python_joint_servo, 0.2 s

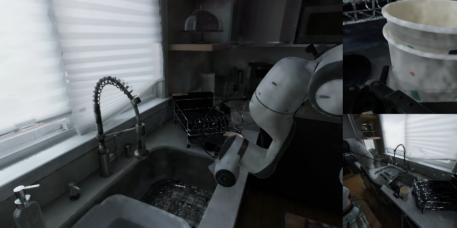R joints 31 19 -50 -142 -101 124 -21, 364 420 51, 97 9 -21, 9 -100 0, 88. Camera -532 315 566, 84 41 -36, 44 -90 -1
arm.servo_j([0.540, 0.336, -0.873, -2.481, -1.760, 2.161, -0.364])
arm.gripper.move(0.088)

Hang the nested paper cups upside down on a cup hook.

arm.servo_j([0.537, 0.335, -0.866, -2.485, -1.762, 2.159, -0.362])
